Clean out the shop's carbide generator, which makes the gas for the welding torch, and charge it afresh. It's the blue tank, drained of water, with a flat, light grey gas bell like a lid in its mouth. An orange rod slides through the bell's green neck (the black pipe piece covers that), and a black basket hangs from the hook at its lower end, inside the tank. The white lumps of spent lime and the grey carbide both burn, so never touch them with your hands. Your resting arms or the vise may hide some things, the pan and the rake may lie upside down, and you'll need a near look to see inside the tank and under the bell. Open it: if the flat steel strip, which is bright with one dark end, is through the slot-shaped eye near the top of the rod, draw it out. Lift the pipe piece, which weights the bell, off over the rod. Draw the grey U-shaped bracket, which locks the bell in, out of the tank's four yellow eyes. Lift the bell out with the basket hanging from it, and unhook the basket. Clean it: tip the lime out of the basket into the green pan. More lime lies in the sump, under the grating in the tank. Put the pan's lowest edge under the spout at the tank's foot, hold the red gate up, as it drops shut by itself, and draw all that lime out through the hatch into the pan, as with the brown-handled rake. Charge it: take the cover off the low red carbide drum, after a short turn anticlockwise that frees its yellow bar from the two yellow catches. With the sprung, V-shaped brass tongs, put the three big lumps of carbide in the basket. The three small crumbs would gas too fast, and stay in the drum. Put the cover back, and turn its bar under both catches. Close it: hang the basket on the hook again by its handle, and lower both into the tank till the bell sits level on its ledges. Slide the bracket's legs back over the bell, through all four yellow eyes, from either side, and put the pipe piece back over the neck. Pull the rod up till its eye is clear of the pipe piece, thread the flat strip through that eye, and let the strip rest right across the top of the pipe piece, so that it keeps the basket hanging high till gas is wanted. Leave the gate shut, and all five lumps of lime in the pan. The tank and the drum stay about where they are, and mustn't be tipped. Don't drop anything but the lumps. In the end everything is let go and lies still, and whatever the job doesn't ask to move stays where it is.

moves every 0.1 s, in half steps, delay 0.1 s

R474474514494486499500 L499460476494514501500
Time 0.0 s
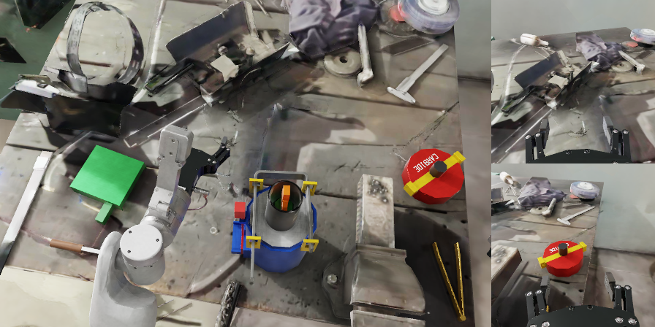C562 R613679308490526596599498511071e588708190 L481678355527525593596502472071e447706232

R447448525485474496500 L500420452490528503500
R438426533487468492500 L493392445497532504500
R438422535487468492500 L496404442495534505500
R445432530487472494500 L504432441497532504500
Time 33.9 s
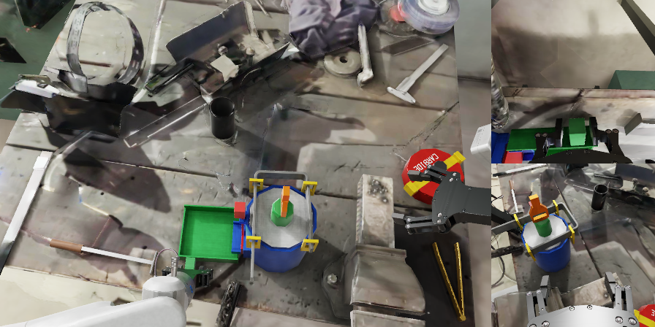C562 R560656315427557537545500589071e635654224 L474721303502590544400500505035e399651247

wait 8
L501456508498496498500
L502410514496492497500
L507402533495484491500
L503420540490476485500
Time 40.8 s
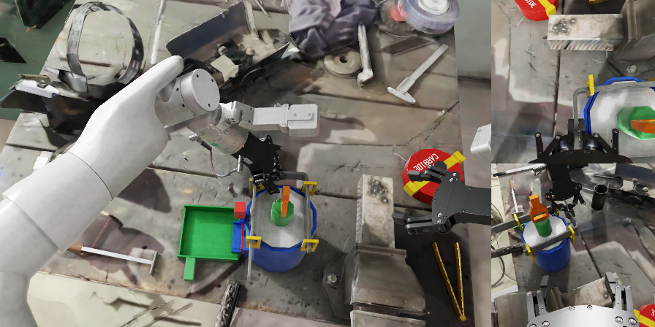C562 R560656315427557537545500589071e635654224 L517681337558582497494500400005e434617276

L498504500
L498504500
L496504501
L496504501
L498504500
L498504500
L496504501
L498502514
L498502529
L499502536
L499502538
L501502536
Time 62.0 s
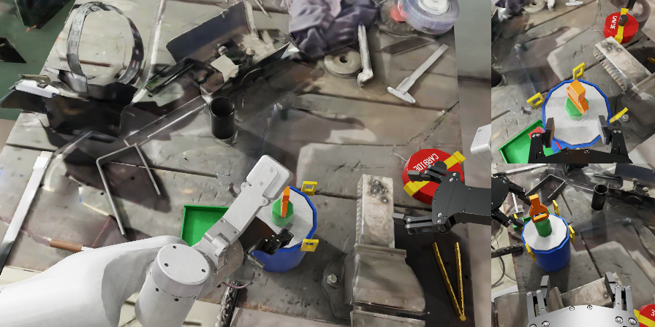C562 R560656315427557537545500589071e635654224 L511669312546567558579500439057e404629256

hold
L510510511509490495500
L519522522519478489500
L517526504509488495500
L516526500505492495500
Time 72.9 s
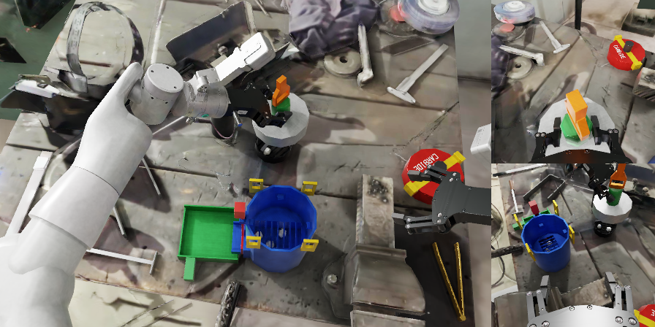C562 R560656315427557537545500589071e635654224 L517676373579552532538499408039e434641279

L434496517500476500490
L436500517500478500490
L432502517500476500490
L434502517500476500490e463520477
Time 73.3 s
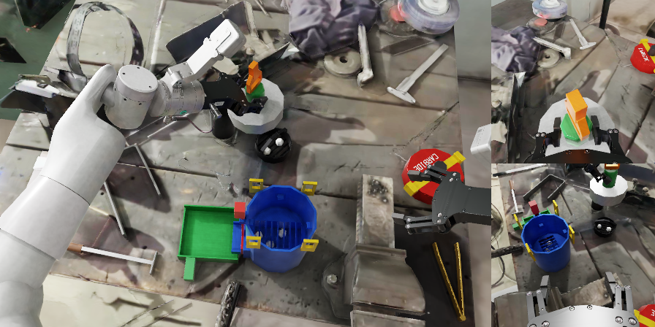C562 R560656315427557537545500589071e635654224 L504673377572552546554500416039e425641275

L433504515500476500490e467522476
L434504517500474498490
L436504517500476500490
L436504517500476500490
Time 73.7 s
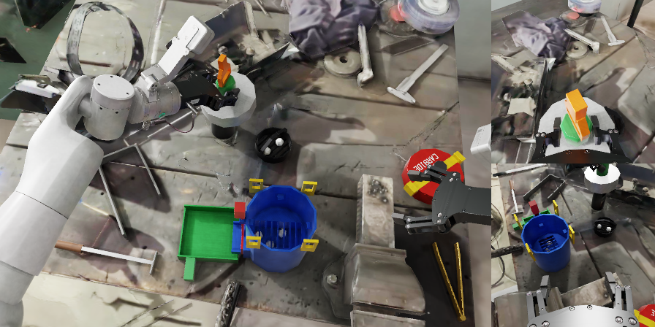C562 R560656315427557537545500589071e635654224 L490673381562552559568500427039e418644270

L432504517500474500490
L433506515500476500490
L437518515500478500490
L437530515500478500490
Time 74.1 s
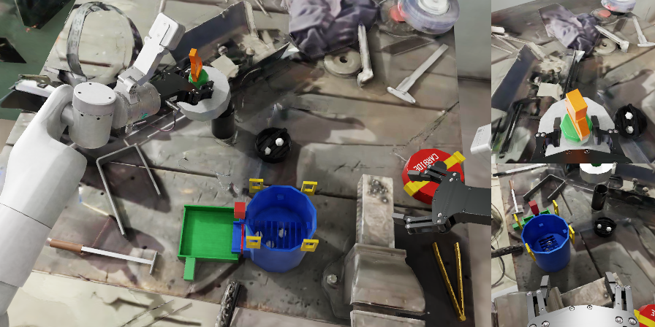C562 R560656315427557537545500589071e635654224 L477674385551552569580500440039e414645266

L437536515500478502490
L453550510500484502490
L467562507500490500490
L470574504498492500490e501536492
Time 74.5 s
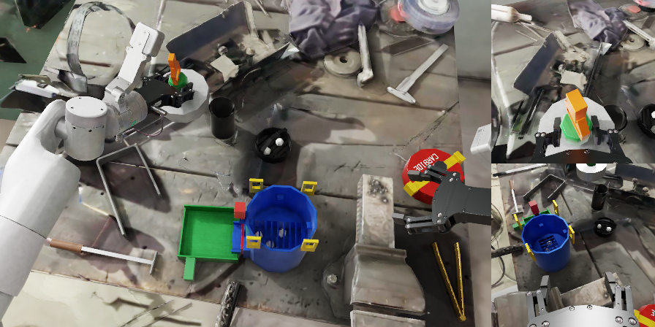C562 R560656315427557537545500589071e635654224 L467682388542551575587500451039e412648264

L478548503e501528494
L488548502
L492552501502498500490
L486564498
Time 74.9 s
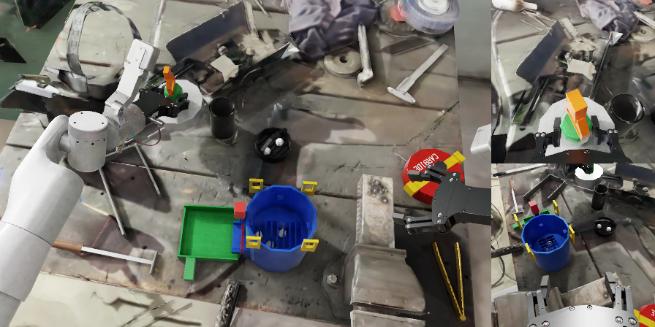C562 R560656315427557537545500589071e635654224 L463692389540551576589500454039e412653263

L490554497
L494532501
L498528500
L500526500
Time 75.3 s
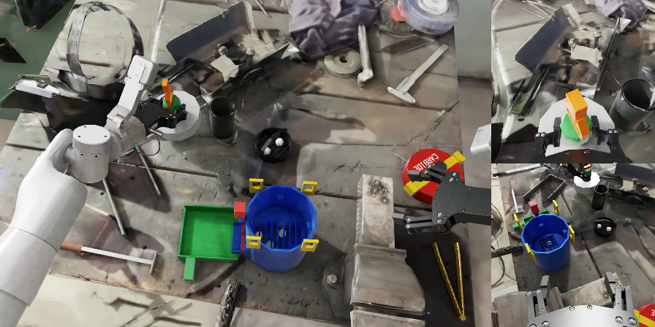C562 R560656315427557537545500589071e635654224 L461700389539551577589500455039e413656263

L500528498
L500520498
L500518498
L500518498
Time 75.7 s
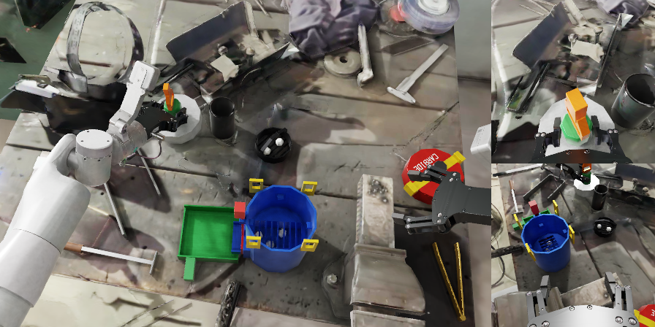C562 R560656315427557537545500589071e635654224 L461704389539551577589500455039e414657263

L500520498
L500522498
L500518498
L500514498498498500521
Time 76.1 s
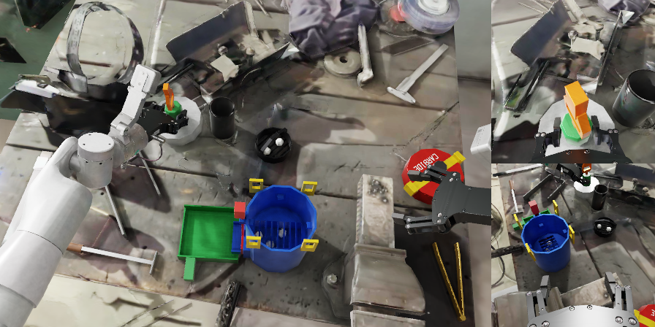C562 R560656315427557537545500589071e635654224 L461706389539551577589500455039e414658263

L499512496498498500521
L499512496498500502518
L499510496498502502505
L499510496
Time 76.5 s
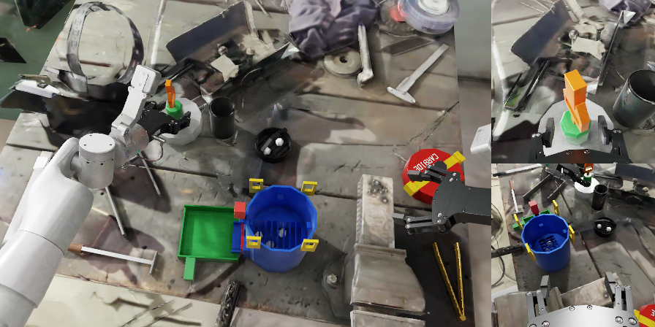C562 R560656315427557537545500589071e635654224 L461707389539551577590500455057e414658263

L499508496
L499508496
L500508498
L500508498
L500508498
L497508496
L497508496
L497508496
L497508496
L497508496
L498506498
L500506498
L500504498
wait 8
L489488475
L475476451
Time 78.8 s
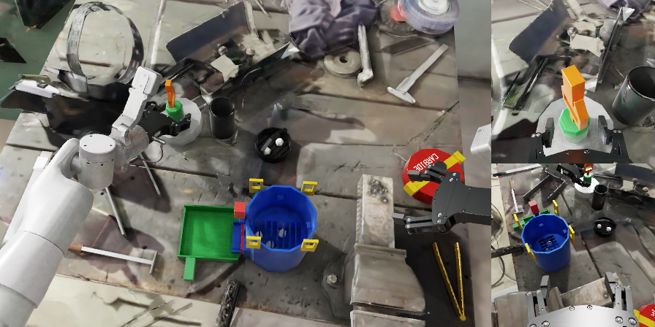C562 R560656315427557537545500589071e635654224 L461707388539552576589500455058e413658262

L466468442
L479478461
L511476464502508498474
L537468457502516498474
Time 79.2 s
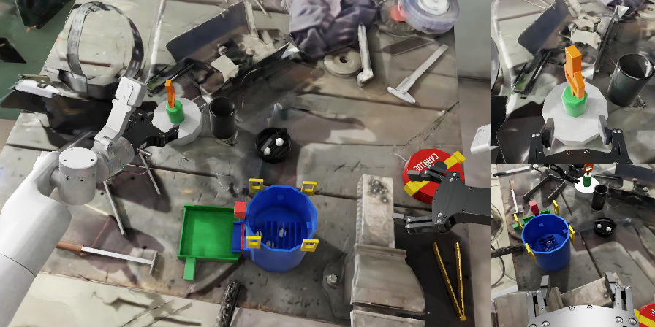C562 R560656315427557537545500589071e635654224 L457703378539552576589500454054e405655254

L540464454504516497483
L548468467504518497500
L563472475504520497500
L570472478504522497500
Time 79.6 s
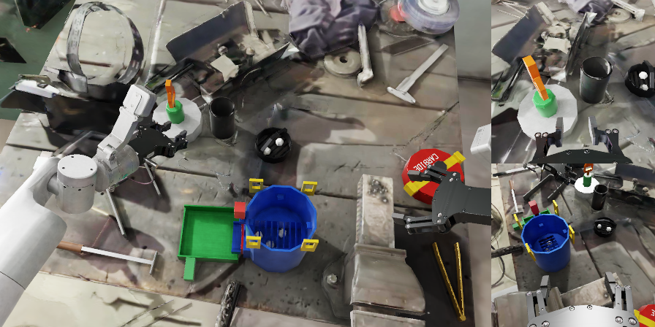C562 R560656315427557537545500589071e635654224 L465697370549550571583500444034e402653251

L550480485502516498500
L549486491502512498500
L565490489504512497500e514518514
L581490485504516497500e519522518
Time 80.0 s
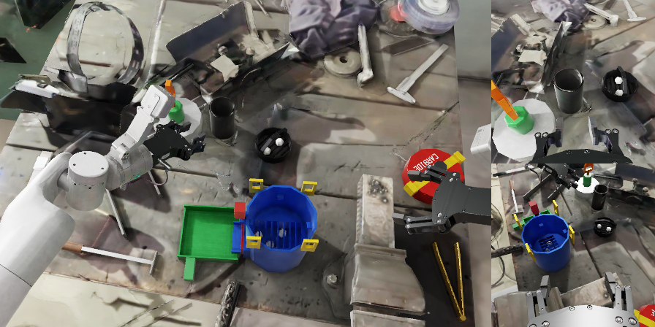C562 R560656315427557537545500589071e635654224 L476694367557548567576500435034e403653253

L555494489502510498500
L554500497502506498500
L565508501502506498500
L575512500500506498500
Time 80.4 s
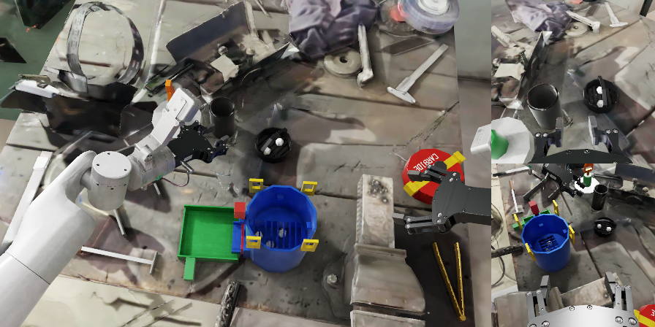C562 R560656315427557537545500589071e635654224 L489694366561547564572501430033e407656256

L551510501
L542508500500502498500
L539508503
L539510503
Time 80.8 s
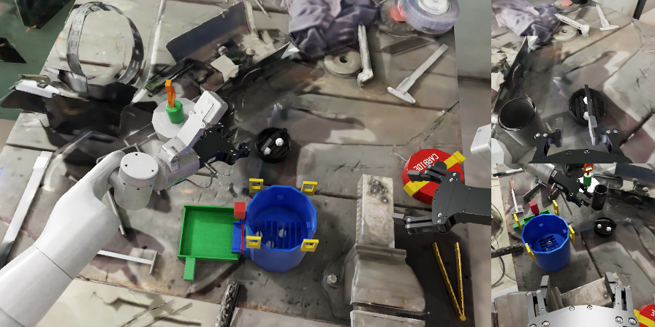C562 R560656315427557537545500589071e635654224 L499696366563546562570500429033e411659260

L531508504502502500500
L525508503
L518506502
L516504502
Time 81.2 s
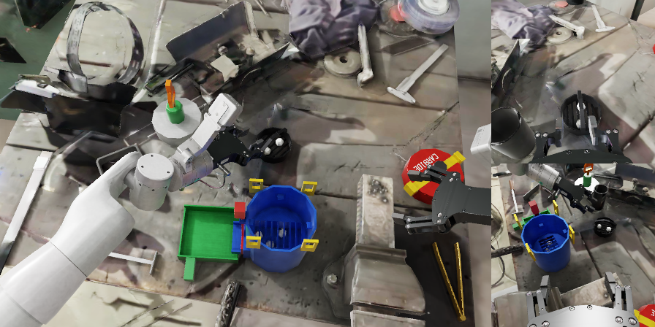C562 R560656315427557537545500589071e635654224 L504698366564546562570500428033e414661262

L516504502
L516504502
L516504502
L512502502
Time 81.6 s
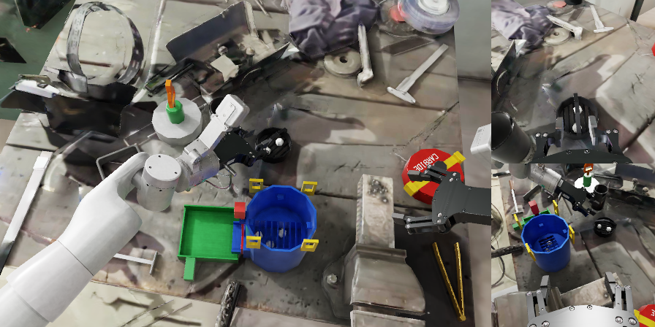C562 R560656315427557537545500589071e635654224 L507698366564546562570500428033e416662263

L506500501
L502500500
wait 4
L519516518502500498500
L532530530503498496500
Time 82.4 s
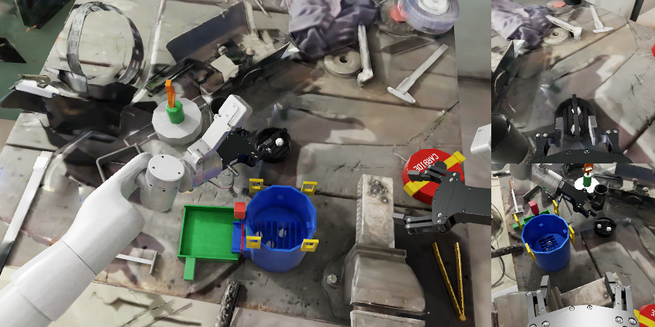C562 R560656315427557537545500589071e635654224 L509699367564545562570501428033e418662264

L536538527
L521526517
L516520514502498498500
L514518514
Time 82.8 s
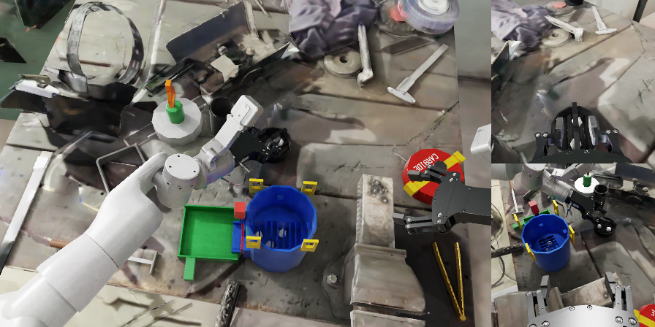C562 R560656315427557537545500589071e635654224 L514704372564543564571500429033e424665268

L513522510
L510516511
L507512507
L506512503
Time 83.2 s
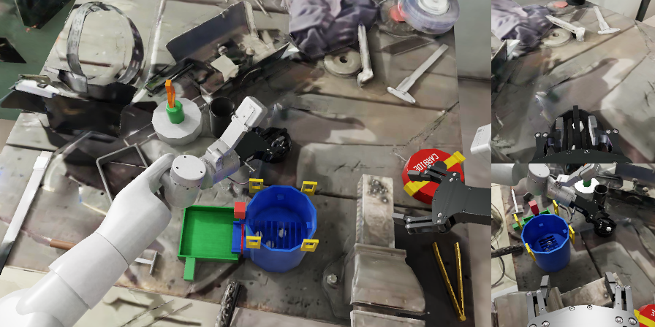C562 R560656315427557537545500589071e635654224 L516708374564543564571500430033e427667269

L504512503
L504514503
L504514503
L504512501
